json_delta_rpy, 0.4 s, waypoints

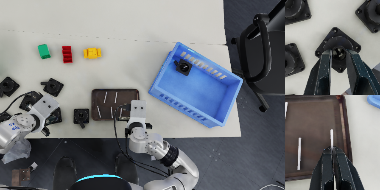R 249 -127 23, 61 -7 -79, -9 -100 2, 2. L 245 154 50, 29 -32 -90, -70 -71 3, 17. Camera 141 3 860, 20 -19 -96, -6 -98 18

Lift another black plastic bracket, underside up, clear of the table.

{"right": {"position": {"x": 21.9, "y": 7.7, "z": 41.0}, "rotation": {"roll": -20.7, "pitch": -16.0, "yaw": 16.9}, "grip": 0.00}, "left": {"position": {"x": 12.1, "y": -19.9, "z": 42.5}, "rotation": {"roll": -23.6, "pitch": 4.6, "yaw": 2.0}, "grip": 0.00}}
